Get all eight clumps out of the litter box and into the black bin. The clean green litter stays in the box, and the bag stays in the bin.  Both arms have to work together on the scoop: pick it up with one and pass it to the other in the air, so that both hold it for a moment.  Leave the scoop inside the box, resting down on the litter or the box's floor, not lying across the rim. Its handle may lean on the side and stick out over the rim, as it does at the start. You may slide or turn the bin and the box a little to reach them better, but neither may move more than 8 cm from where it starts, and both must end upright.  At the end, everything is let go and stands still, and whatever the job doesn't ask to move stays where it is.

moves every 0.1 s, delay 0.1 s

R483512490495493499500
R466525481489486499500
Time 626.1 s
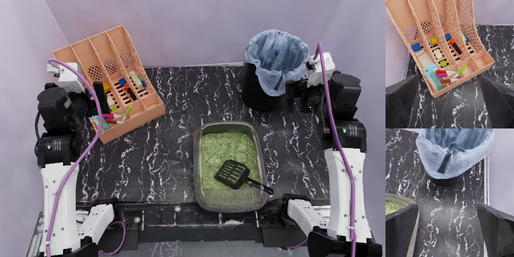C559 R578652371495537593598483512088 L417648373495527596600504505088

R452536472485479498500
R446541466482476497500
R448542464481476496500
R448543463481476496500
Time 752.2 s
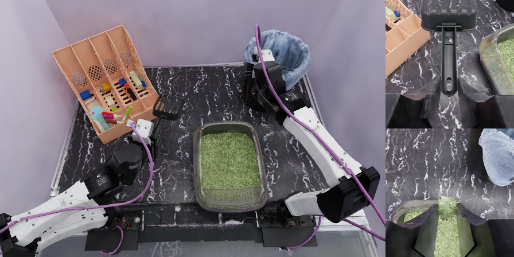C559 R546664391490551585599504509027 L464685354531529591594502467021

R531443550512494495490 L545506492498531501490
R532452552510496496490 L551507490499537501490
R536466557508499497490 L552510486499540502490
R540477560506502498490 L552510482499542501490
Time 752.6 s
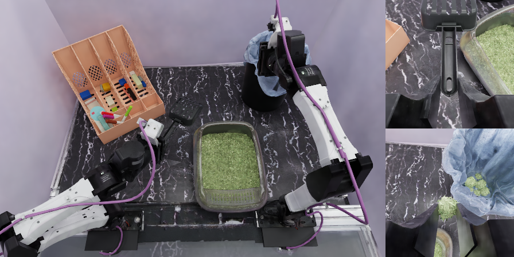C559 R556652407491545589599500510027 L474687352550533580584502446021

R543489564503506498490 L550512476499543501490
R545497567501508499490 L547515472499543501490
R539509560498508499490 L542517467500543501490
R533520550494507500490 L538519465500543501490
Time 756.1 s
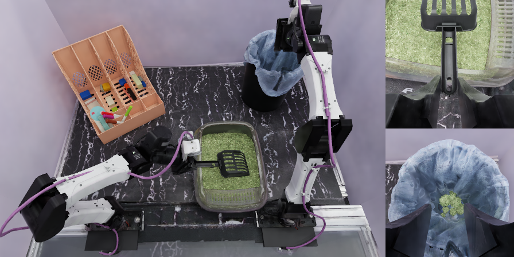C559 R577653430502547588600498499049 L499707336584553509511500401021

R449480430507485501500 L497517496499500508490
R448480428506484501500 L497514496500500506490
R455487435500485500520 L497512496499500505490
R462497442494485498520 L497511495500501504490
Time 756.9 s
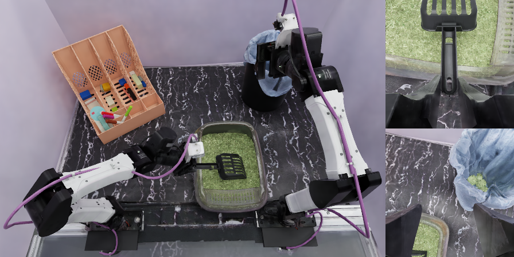C559 R554646394480547586597498523078 L499711337581558509511500401021

R495507490495496498500 L497508494
R496505493497497498500 L497508494
R495503494498497499500 L497507495
R495502495499497499500 L496507496
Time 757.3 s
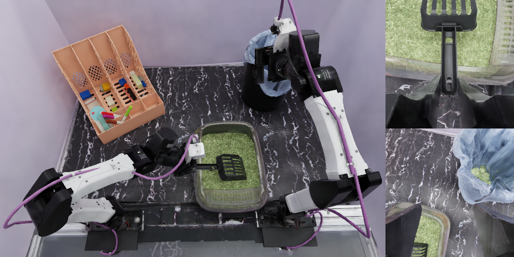C559 R554648392480550584597498524078 L499711336580559508510501401021

R495501496 L497506498
R497501497 L497505498
R499501498 L498504499
L498503499
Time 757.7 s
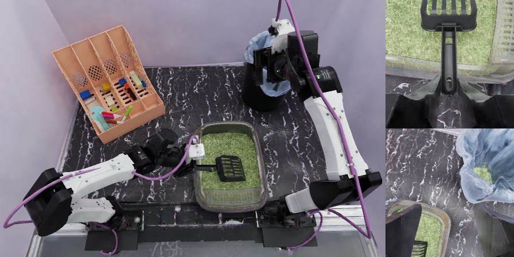C559 R553648391478551583596498527078 L499713335579560508510500401021

hold
hold
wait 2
L501500500500500500524
L501500500500500500524
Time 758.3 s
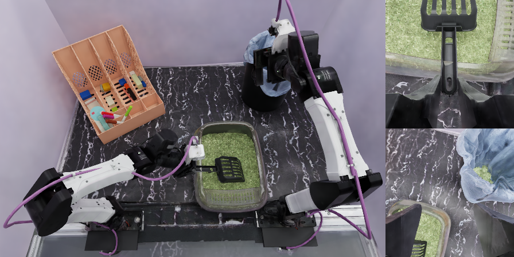C559 R553647391478551583596498527078 L498713335579561508510500401022

L501499500500500499522
hold
hold
hold
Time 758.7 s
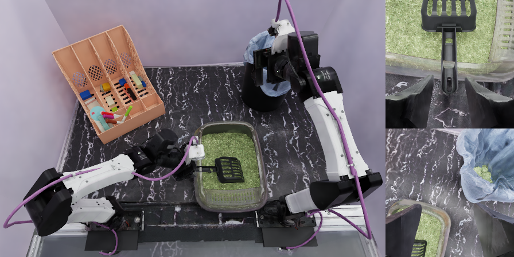C559 R553648391478551583596498527078 L498713335579561508510500401044

hold
L493491499
L485483498
L473469496500499501506
L464456495500498502506
L467448497499496504521
L473447497498494506518
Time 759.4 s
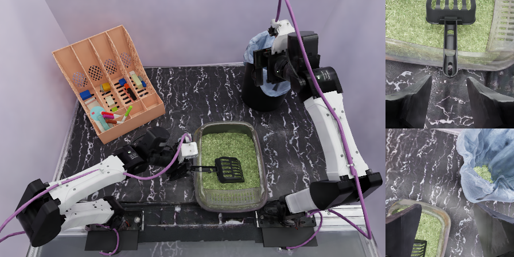C559 R553648391478551583596498527078 L491703336579560512514502401054

L479461495496495508521
L480475494495494509509
L482488495496495508506
L486494497497495506500
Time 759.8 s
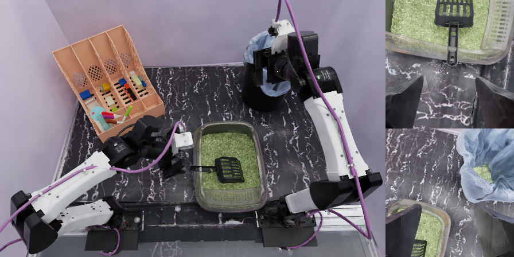C559 R553648391478551583596498527078 L488693335576564513516501401074

L490495499498496504500
L493493500499497502500
L495491501
L496490502
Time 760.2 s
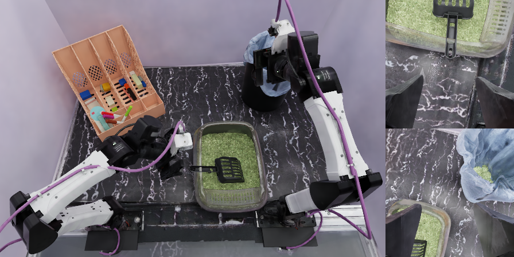C559 R553648391478551583596498527078 L486694334573567512517499401074

L497491502
L498494502
L498498501
hold
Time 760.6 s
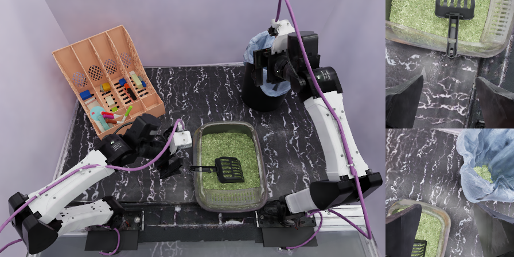C559 R553648391478551583596498527078 L485692335573567513519499402074

hold
hold
hold
hold
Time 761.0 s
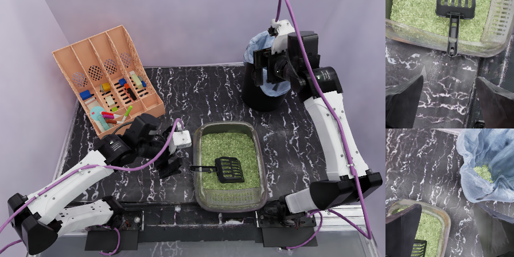C559 R553648391478551583596498527078 L485692335573567514519499402074

hold
hold
hold
hold
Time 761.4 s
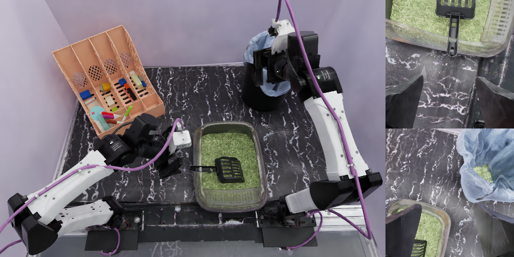C559 R553648391478551583596498527078 L485692335573567514519499402074

hold
hold
hold
hold
